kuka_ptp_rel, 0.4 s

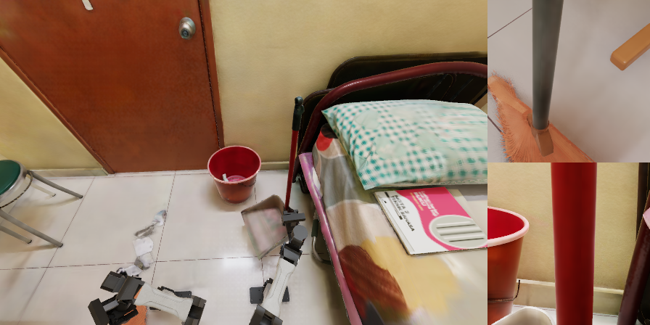R joints -32 54 46 7 -34 -7, 331 -347 305, 100 4 -2, 4 -99 11, 16. L joints 71 38 59 -84 -42 -52, -52 371 212, -53 53 -66, 72 70 -1, 58. Camera -86 -115 1209, 62 -3 -78, -5 -100 0

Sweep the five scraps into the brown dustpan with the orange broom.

R: PTP_REL {A1 -0.41, A2 0.52, A3 -12.00, A4 11.39, A5 -0.54, A6 -0.39}
R: GRIP(0.0)
L: PTP_REL {A1 -0.12, A2 0.00, A3 0.02, A4 0.00, A5 0.00, A6 -0.17}
L: GRIP(57.9)
